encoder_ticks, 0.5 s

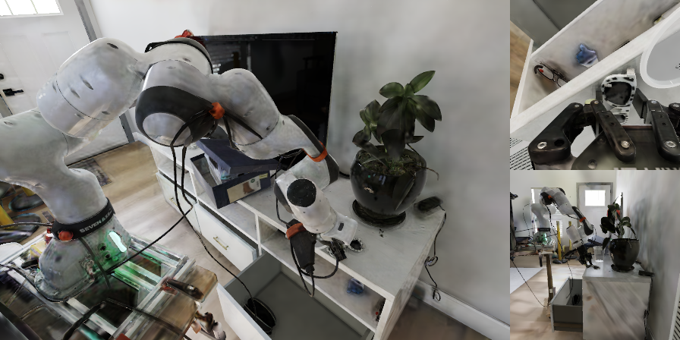R joints -75 62 26 -99 64 186 -77, 376 -555 520, 41 -21 -89, 76 61 21, 43. Camera -203 -629 1168, 73 45 -52, 48 -88 -9
1190,2751,2343,923,2772,4163,1168,43

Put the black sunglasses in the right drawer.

1175,2640,2320,803,2816,4137,1237,2
